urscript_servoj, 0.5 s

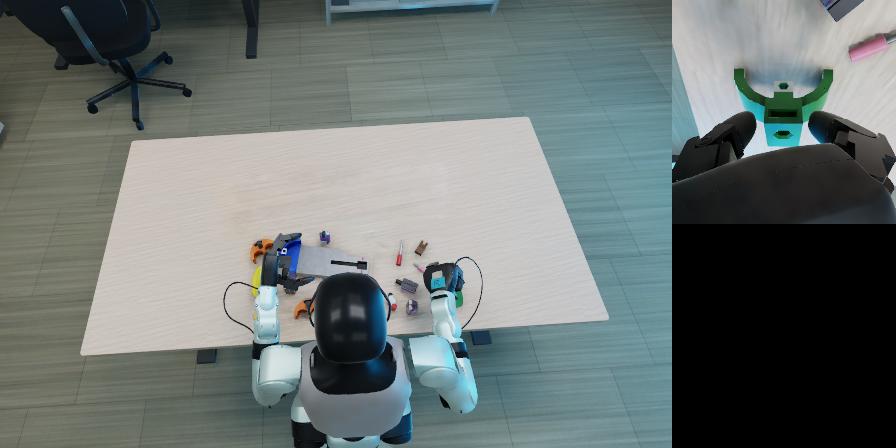R joints 7 -24 -5 -20 -102 3 15, 234 -274 76, 13 -49 -86, 96 27 0, 43, tips -13 55 128, -13 107 126, -47 42 56. L joints -6 16 8 -34 -2 20 -6, 276 103 224, 29 -96 -5, 88 25 40, 94, tips 19 25 124, 20 135 130, 46 40 54. Camera -112 27 1105, 47 -1 -88, -5 -100 -2
servoj([0.1214, -0.4222, -0.0834, -0.3489, -1.7875, 0.0562, 0.2594]) # right
rq_move(140) # right
set_thumb([-0.013, 0.055, 0.128]) # right
set_index([-0.013, 0.107, 0.126]) # right
set_middle([-0.047, 0.042, 0.056]) # right
servoj([-0.1083, 0.2787, 0.1404, -0.6017, -0.0358, 0.3551, -0.1068]) # left
rq_move(0) # left
set_thumb([0.019, 0.025, 0.124]) # left
set_index([0.020, 0.135, 0.130]) # left
set_middle([0.046, 0.040, 0.054]) # left

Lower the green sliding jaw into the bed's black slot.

servoj([0.1193, -0.4863, -0.0305, -0.2718, -1.7265, 0.1365, 0.2006]) # right
rq_move(134) # right
set_thumb([-0.013, 0.056, 0.128]) # right
set_index([-0.013, 0.106, 0.126]) # right
set_middle([-0.047, 0.042, 0.055]) # right
